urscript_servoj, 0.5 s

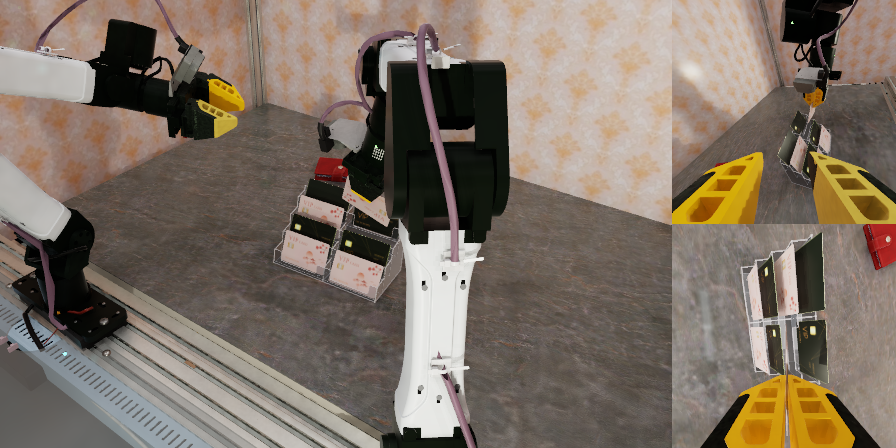R joints 38 107 97 -61 -8 -52, 325 -24 165, 16 31 -94, 99 -1 17, 1. L joints 16 62 37 -3 72 39, 285 203 249, 47 -87 -16, -88 -43 -22, 39. Camera -310 -408 617, 68 47 -57, 58 -82 0
servoj([0.6576, 1.8757, 1.6926, -1.0562, -0.1429, -0.9061]) # right
rq_move(253) # right
servoj([0.2769, 1.0802, 0.6540, -0.0505, 1.2562, 0.6838]) # left
rq_move(149) # left

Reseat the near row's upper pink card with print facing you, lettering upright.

servoj([0.5349, 1.7030, 1.4866, -0.8299, -0.6304, -0.8169]) # right
rq_move(255) # right
servoj([0.0652, 0.9544, 0.4988, 0.2690, 1.2170, 0.1795]) # left
rq_move(146) # left
